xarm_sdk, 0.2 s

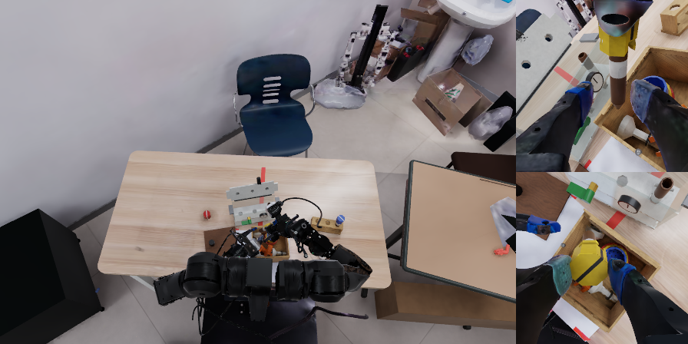R 248 -20 188, 34 47 -81, 67 -73 -14, 29. L 236 23 151, 78 -59 -22, -61 -65 -44, 31. Camera -176 15 1324, 50 2 -86, 4 -100 1
right.set_servo_cartesian([248.0, -19.7, 187.6, -170.1, -34.2, 36.9])
right.set_gripper_position(263)
left.set_servo_cartesian([235.5, 22.6, 150.9, -116.2, -60.6, -103.8])
left.set_gripper_position(287)

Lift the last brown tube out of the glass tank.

right.set_servo_cartesian([264.3, -48.1, 197.5, -171.4, -31.8, 33.1])
right.set_gripper_position(141)
left.set_servo_cartesian([249.9, 23.4, 156.2, -125.6, -60.4, -95.7])
left.set_gripper_position(234)
